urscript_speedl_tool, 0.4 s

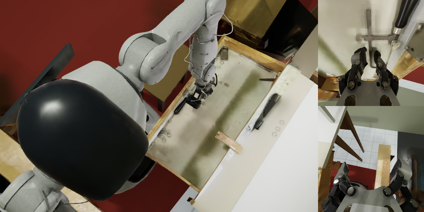R 26 1069 -361, 72 57 -40, -47 -2 -88, 120. L 223 1350 372, 16 97 -17, -78 23 58, 19. Camera 1371, 0 98 22, 100 0 0

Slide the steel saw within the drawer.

speedl(in_tool([0.000, 0.000, 0.000, 0.00, 0.00, 0.00]), a=5) # right
rq_move(0) # right
speedl(in_tool([0.000, -0.002, 0.023, 0.00, 0.00, 0.00]), a=5) # left
rq_move(216) # left
